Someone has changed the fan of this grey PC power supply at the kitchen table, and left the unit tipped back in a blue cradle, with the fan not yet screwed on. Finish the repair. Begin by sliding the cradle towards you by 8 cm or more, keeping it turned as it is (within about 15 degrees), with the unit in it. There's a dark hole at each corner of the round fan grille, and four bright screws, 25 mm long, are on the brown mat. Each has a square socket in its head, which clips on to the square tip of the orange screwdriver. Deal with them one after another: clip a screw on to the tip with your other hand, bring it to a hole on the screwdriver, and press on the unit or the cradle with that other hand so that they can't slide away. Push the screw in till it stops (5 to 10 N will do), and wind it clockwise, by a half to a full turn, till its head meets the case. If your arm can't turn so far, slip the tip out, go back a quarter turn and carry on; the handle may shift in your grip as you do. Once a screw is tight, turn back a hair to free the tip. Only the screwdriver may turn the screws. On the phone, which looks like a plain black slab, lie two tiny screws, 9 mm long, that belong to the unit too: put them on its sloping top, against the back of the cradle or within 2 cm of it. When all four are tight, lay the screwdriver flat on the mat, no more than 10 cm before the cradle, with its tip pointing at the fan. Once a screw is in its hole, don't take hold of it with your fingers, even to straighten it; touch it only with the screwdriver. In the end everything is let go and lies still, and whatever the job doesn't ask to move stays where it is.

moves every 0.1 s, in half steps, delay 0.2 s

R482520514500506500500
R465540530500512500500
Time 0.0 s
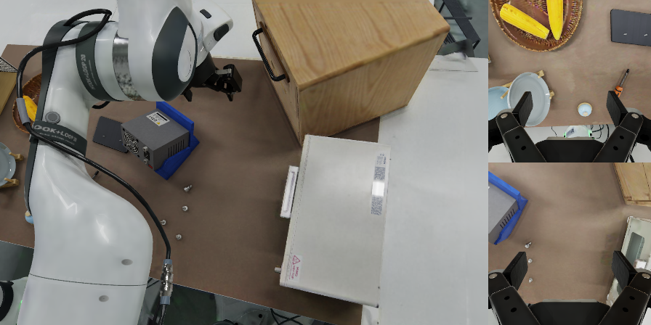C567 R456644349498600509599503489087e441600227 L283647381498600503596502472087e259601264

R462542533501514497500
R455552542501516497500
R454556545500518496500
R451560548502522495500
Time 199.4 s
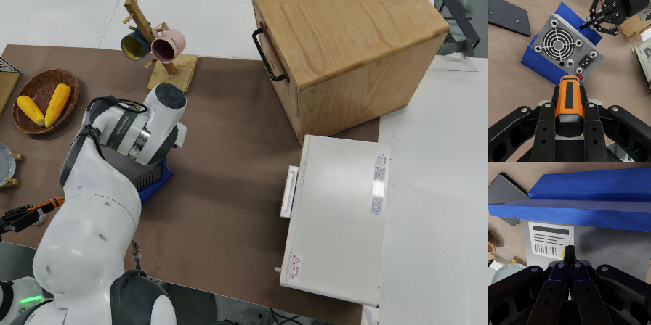C567 R378704349436577499544536418000e430606240 L334683306563556554577447466025e227612208

R489516494 L505546502496498500490
R489516494 L505544502496498502490
R489514494 L504542500e465496562
R488516492 L505536502
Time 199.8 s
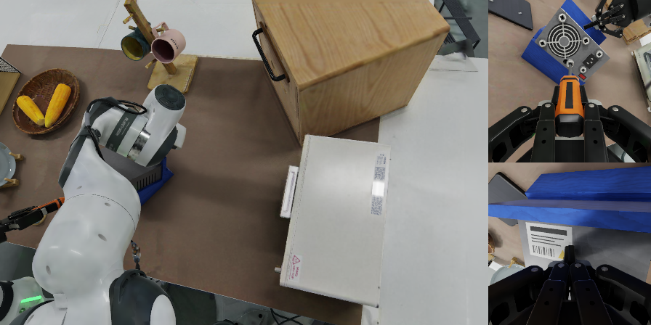C567 R378705348436577499544536418000e429606240 L334687307564556553575441470025e219611216

R485516491 L506532504502502506490
R485516491 L509528505
R485516491 L513526505
R487516490 L512522504
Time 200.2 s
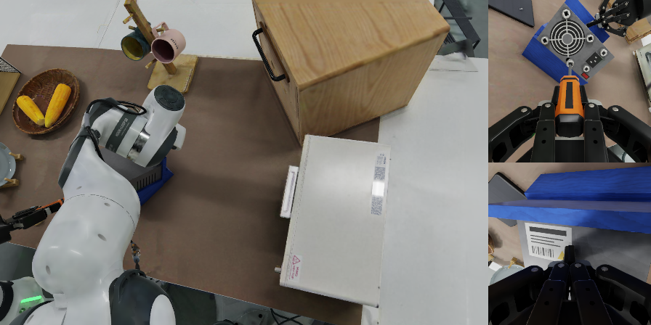C567 R378705348436577500544536418000e429606240 L334689308564556552576442470025e215611222

R487516490 L510520504
R487516490 L508516503
R487516490 L508514503
R487516490 L508514503
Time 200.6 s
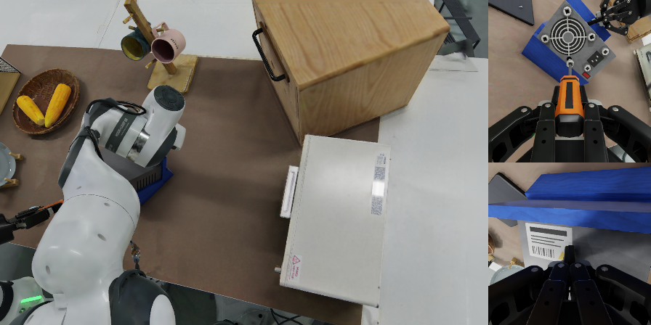C567 R378705349436577500544536418000e429606240 L335691308564556552575441471025e213611226

R487516490 L508514503
R487516490 L507512501
R487516490 L506510500
R487516490 L503506501
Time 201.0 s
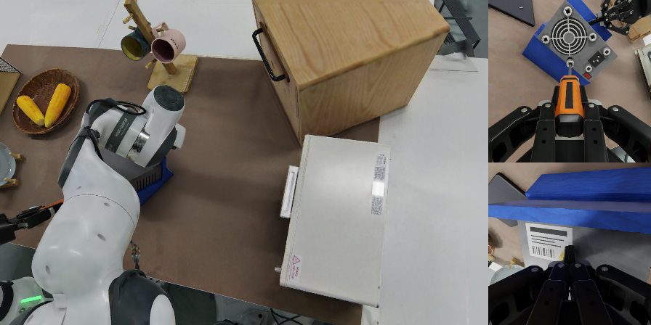C567 R378705349436577500544536418000e429606240 L335692308564557553576443470025e213611227

R487516490
R487516490
R487516490
R487516490
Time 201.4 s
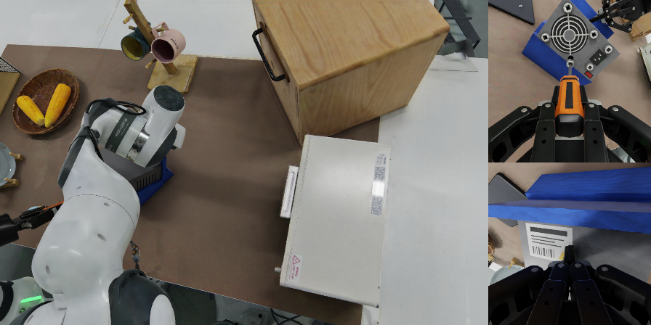C567 R378705349436577500544536418000e429606240 L336693309563557552577443470025e214610229

R487516490
R487516490
R487516490
R487516490
R487516490
R487516490
R487516490 L500498500
R487516490 L501500502
R487516490 L503500503
R487516490 L506502504
R487516490 L508502503
R487516490 L510502504
R487516490 L510502504
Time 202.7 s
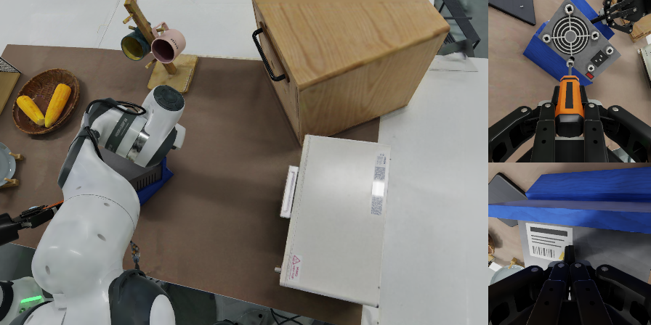C567 R378705349436577500544536418000e429606240 L336693309563557553577443470025e213610229

R487516490 L510504504
R487516490 L509504505
R487516490 L508504503
R487516490 L506504504
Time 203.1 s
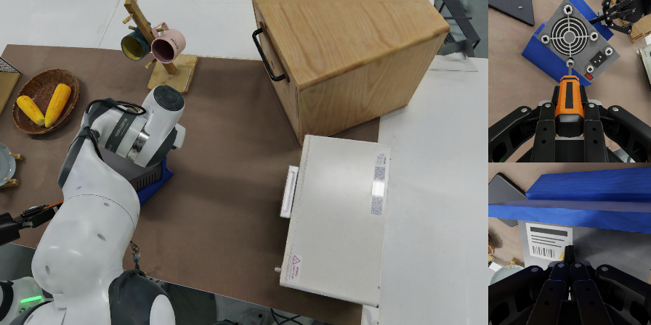C567 R378705349436577500544536418000e429606240 L336693309563556553576443469025e212610231

R487516490 L506504504
R487516490 L505504502
R487516490 L505504502
R487516490 L506508504
